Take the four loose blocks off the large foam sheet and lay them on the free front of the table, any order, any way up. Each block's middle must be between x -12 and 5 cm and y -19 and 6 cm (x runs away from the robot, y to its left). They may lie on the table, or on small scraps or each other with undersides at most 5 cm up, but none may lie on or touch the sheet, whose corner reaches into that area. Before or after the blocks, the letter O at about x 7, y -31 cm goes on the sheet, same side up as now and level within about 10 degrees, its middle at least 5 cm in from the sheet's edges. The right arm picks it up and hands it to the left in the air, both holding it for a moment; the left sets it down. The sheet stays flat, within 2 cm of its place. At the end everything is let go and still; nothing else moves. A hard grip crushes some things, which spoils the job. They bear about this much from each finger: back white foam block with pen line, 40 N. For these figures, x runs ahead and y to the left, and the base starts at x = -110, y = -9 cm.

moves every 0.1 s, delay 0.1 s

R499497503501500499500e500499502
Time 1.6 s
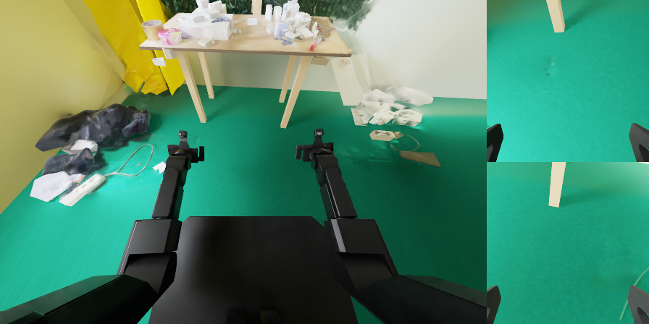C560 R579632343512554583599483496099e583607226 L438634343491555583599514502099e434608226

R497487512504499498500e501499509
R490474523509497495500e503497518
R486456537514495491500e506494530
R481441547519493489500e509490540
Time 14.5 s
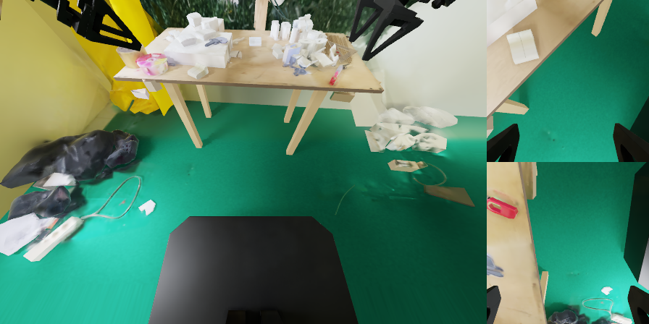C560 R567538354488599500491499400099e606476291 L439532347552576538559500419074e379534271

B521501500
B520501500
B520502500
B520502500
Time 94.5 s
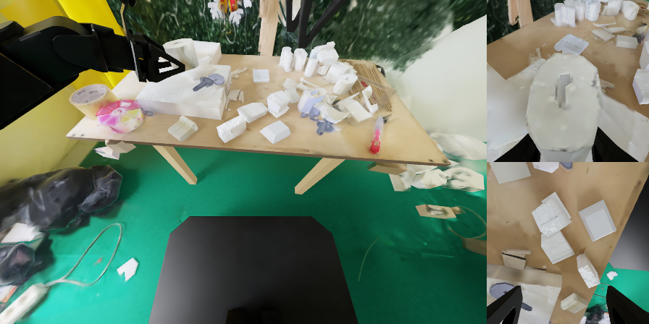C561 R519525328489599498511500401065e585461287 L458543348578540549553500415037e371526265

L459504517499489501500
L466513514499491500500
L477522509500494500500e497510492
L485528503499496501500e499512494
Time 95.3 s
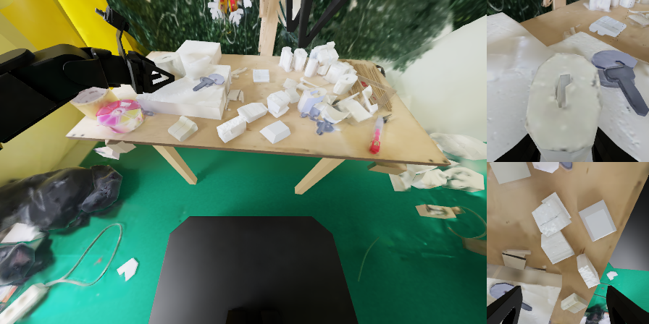C561 R520525328489599498511500401065e585461287 L445553354571540558564499423037e370529261

L496504501500499501531
L496501500499499500521
L497501500
L497501500
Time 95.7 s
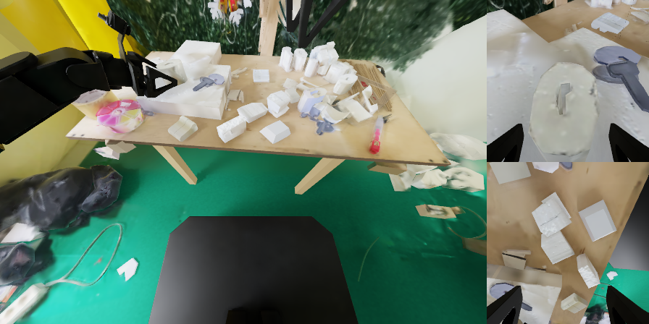C561 R520525328489599498511500401065e585461287 L445554354570540559564500423067e370530261

L497501500
L497501500
L492497496
L487493491
L479484485
L477478483
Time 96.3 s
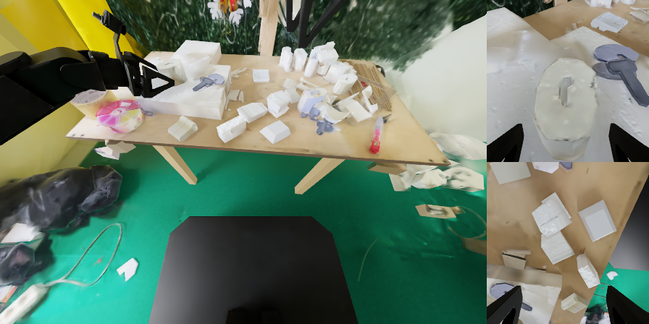C561 R520525328489599498511500401065e585461287 L442554352570541558564499423067e369528259

L482475484
L490475489
L495475494
L498477496
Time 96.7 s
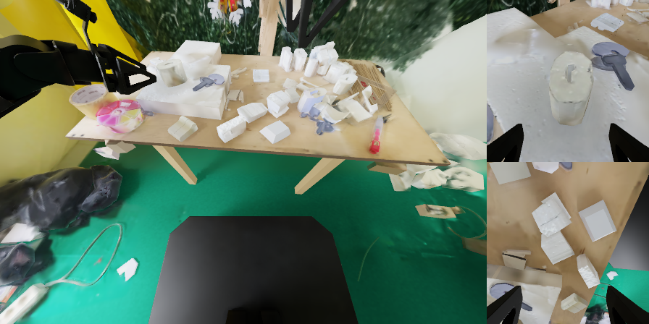C561 R520525328489599498511500401065e585461287 L435547348570542558565498424067e366524252

L498481496
L497483496
L497484496
L498484497
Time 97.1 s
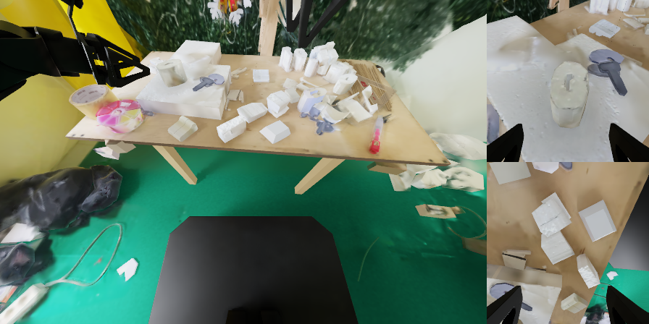C561 R520525328489599498511500401065e585461287 L434543347570542558565498424067e365523251

L498484497
L499484497
L498487497
L499490497
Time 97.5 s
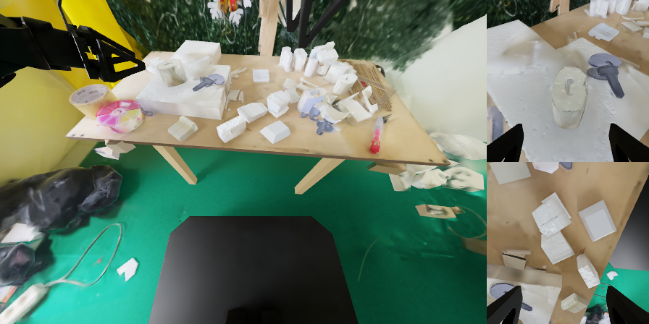C561 R520525328489599498511500401065e585461287 L434540346570542558565498424067e365522250

L500492498
L500492498
L500492498
L500492498
L500494498
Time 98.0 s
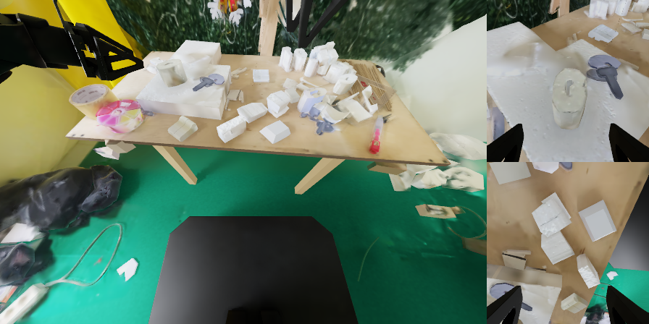C561 R520525328489599498511500401065e585461287 L433539346570541558565499424067e365521250

L500497499
hold
hold
hold
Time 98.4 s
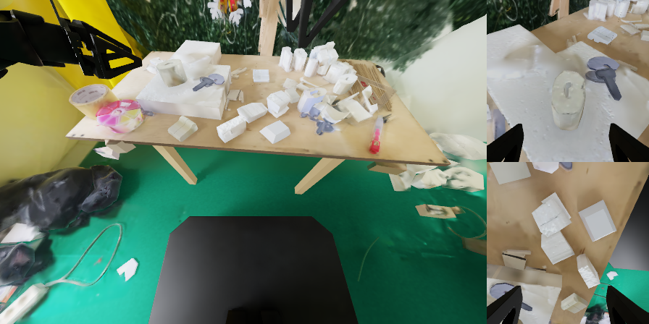C561 R520525328489599498511500401065e585461287 L433538346570541559564499423067e365521249

hold
hold
hold
hold
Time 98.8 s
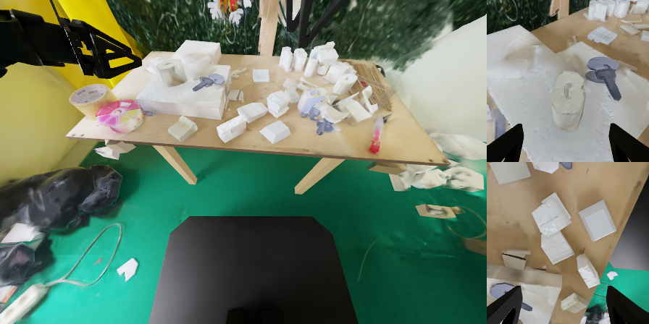C561 R520525328489599498511500401065e585461287 L433538346570541559564499423067e365521249

hold
hold
hold
hold
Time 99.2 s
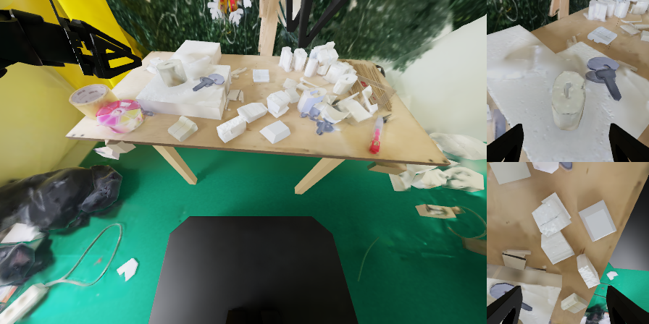C561 R520525328489599498511500401065e585461287 L433538346570541559564499423067e365521249

hold
hold
hold
hold
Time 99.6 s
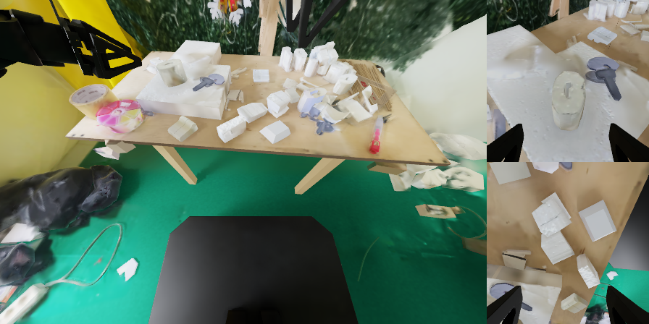C561 R520525328489599498511500401065e585461287 L433538346570541559564499424067e365521249

done
